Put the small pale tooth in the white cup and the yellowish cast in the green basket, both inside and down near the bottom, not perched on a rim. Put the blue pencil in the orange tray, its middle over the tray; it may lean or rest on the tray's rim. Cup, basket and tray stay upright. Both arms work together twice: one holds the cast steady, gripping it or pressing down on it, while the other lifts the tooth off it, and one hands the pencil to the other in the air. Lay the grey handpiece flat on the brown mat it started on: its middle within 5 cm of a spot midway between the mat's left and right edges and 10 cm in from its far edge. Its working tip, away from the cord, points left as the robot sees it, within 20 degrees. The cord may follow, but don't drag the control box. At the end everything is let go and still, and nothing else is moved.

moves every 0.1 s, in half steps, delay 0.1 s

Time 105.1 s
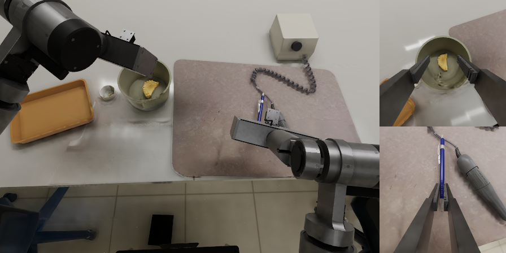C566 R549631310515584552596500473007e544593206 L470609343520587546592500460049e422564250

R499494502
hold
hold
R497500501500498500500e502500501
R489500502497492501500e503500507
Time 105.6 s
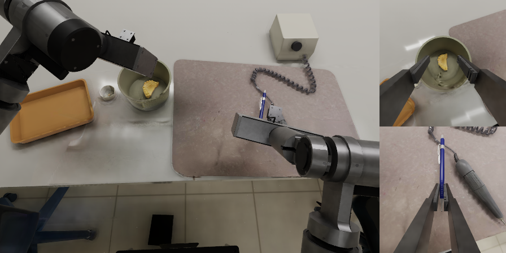C566 R549628311515584552596500473007e543593207 L470609343520587546592500460049e422564250

R479502503494482498500e504496517
R469502504491474499500e505496522
R461502506488468500500e508494531
R454498506488462500500e510492537
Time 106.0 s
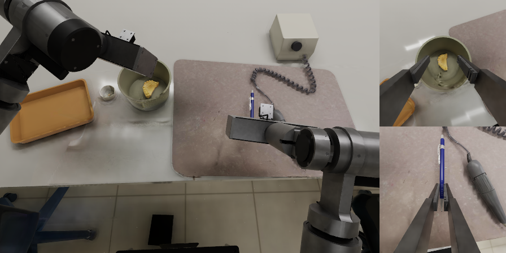C566 R543629311507587549599499488007e544592211 L470609343520587546592500460049e422564250

R447492504488454500500e510490540
R443488504487448501500e511486545
R441482500489444502500e513484546
R440474497493440503500e515482547
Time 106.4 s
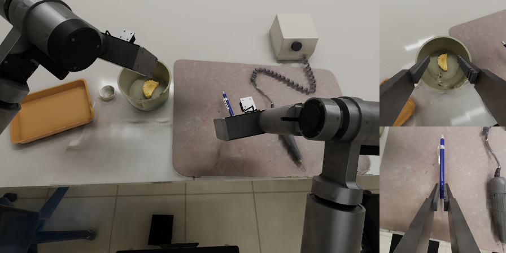C566 R531627311490591540597500526007e546589220 L470609343520587546592500460049e422564250

R440468493494438506500e515480547
R443462489496436507500e514476549
R446454487500436507500e515474547
R451450483502438508500e514474545
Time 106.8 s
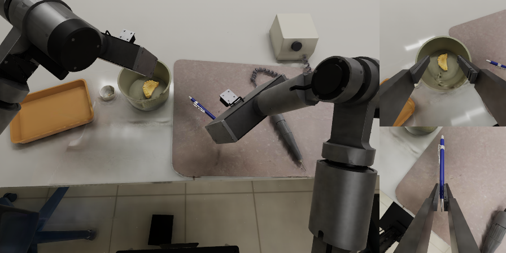C566 R518620309470592526573505568007e549585230 L470609343520587546592500460049e422564250

R457446482504438509500e514472542
R465444480507442512500e513472539
R471446479507446512500e513474535
R475450479508452510500e513474532
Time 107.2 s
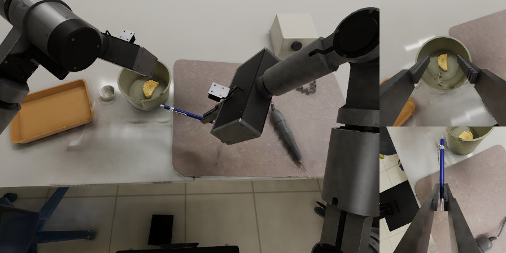C566 R509608305454588512534506594007e552579239 L470609343520587546592500460049e422564250

R482454484508460510500e510478525
R488462485506468509500e508482521
R490470489506476506500e506486513
R495484492502486504500e502492508
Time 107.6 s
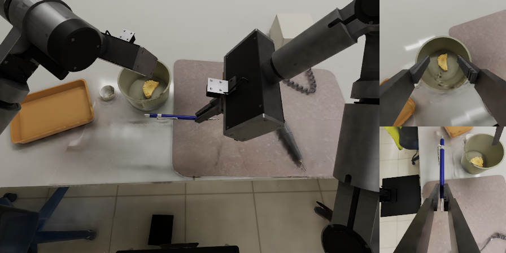C566 R505599301446584502506502600007e554575244 L470609343520587546592500460049e422564250

R499494497e501498503
hold
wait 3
L503498495500504500500e498502499
L515492484499514502500e496498502
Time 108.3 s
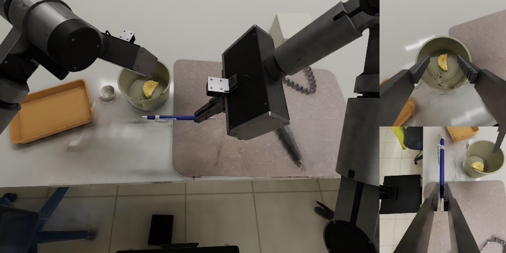C566 R505598300445584500502501600007e554573245 L470609343520587546591500460049e422564250

L529484469495528504500e495488508
L539478454492542505500e494482513
L548470440494554506500e491480513
L552466426494562506500e490478515
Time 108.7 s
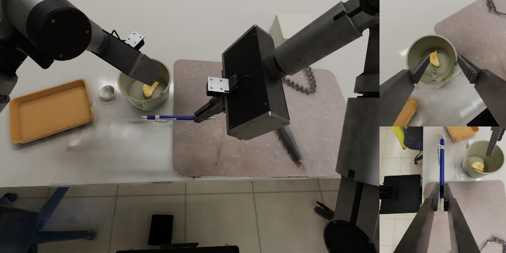C566 R505598300445583500502501600007e554573245 L477605335528589536578501437049e421561252

L548462417493566503500e490474515
L542460413496568502500e489474514
L535460411498568503500e489474514
L527464413499564502500e492474512
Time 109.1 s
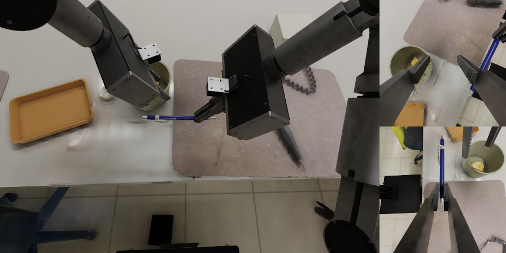C566 R505598300445583500502501600007e554573245 L487597316538591516537500407049e418556255

L520468425498554499500e492480509
L509476444500540500500e495482508
L504486467500524500500e497490505
L500496488500508500500e501496503
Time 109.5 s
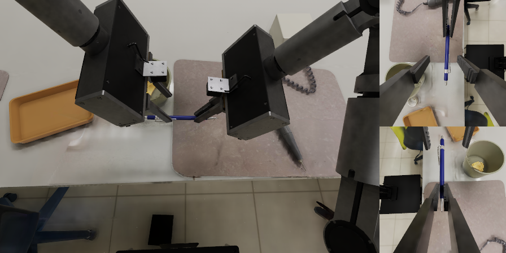C566 R505598300445583500502501600007e554573245 L491591302541591501501501400049e417552257

hold
hold
hold
hold
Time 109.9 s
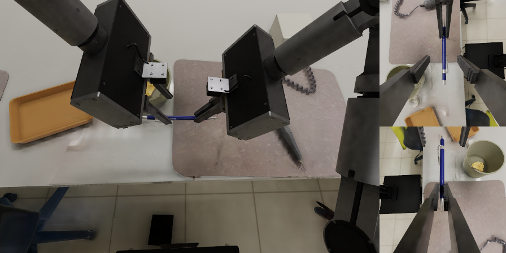C566 R505598300445583500502501600007e554573245 L491590301541591500499501400049e417552257

L509520501e505506496
L524554499e512522489
L527560496e515526488
L513530494e509512494
L503506499
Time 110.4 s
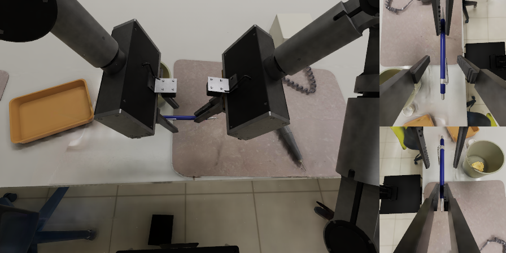C566 R505598300445583500502501600007e554573245 L494600300540592499499500400049e418556255

L502500501
hold
hold
hold
L500500500500500500460
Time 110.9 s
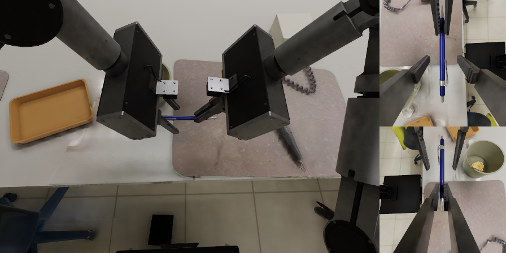C566 R505598300445583500502501600007e554573245 L495600300540592499499500400049e418556255

L500500500500500500460
L500500500500500500467
L500500500500500500480
L500500500500500500494
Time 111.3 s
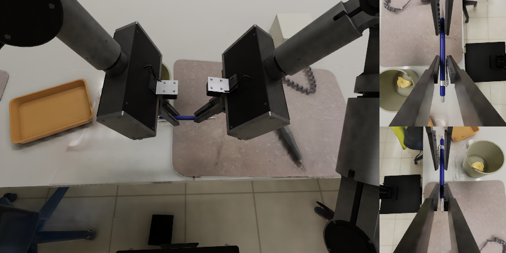C566 R505598300445583500502501600007e554573245 L495600300540592499499500400012e418556255

L500500500500500500494
L500500500500500500494
hold
hold
